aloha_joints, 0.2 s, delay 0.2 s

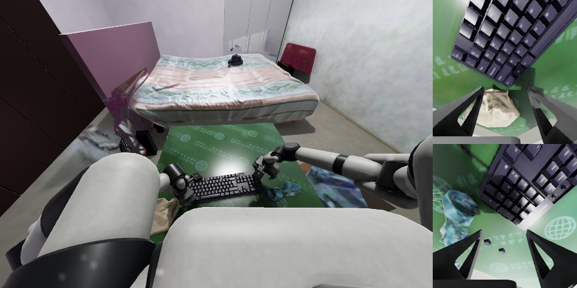R joints -33 45 -56 -86 -45 -13 -62, 461 -197 58, -1 0 -100, 69 73 -1, 82. L joints 3 58 -32 -128 16 77 -16, 327 223 47, 1 -2 -100, -71 -71 1, 83. Torso joints 398. Base. Camera 63 57 695, 71 1 -71, 1 -100 -1
[0.044, 1.008, -0.560, -2.233, 0.285, 1.337, -0.278, 0.92, -0.569, 0.783, -0.980, -1.507, -0.792, -0.229, -1.081, 0.91, 0.398, 0.000, 0.000, 0.000]

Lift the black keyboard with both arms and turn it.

[0.044, 1.008, -0.560, -2.233, 0.285, 1.337, -0.278, 0.94, -0.577, 0.713, -0.972, -1.442, -0.847, -0.299, -1.095, 0.93, 0.398, 0.000, 0.000, 0.000]
